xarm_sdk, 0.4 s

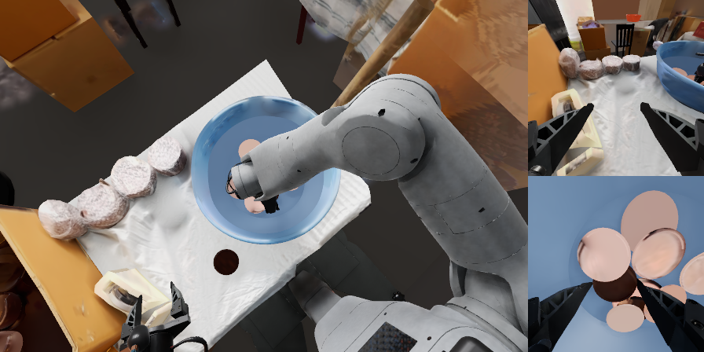R 383 -93 22, -4 -13 -99, 91 -42 2, 81. L 354 296 168, 77 -24 -59, -29 -96 1, 82. Camera 268 23 831, 20 -17 -97, -65 -76 0
right.set_servo_cartesian([383.4, -93.2, 22.3, 178.9, 7.7, 65.3])
right.set_gripper_position(842)
left.set_servo_cartesian([354.2, 295.5, 167.6, 179.4, -54.1, -16.3])
left.set_gripper_position(850)

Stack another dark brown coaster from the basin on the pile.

right.set_servo_cartesian([384.3, -93.0, 21.6, 178.7, 7.9, 65.5])
right.set_gripper_position(850)
